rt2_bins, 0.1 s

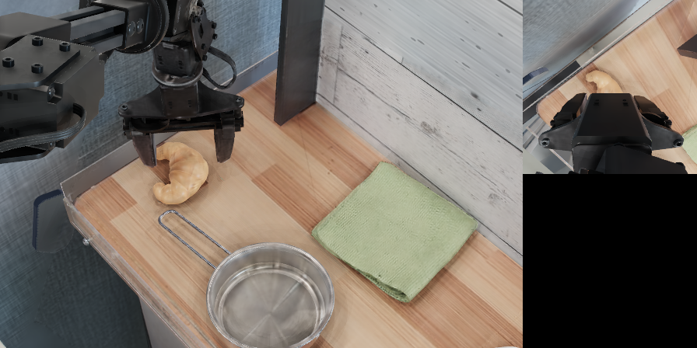R 290 201 44, 1 0 -100, 82 -57 0, 52. Camera 49 -187 605, 39 46 -80, 76 -64 0

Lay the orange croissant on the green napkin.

0 128 128 127 128 128 128 0
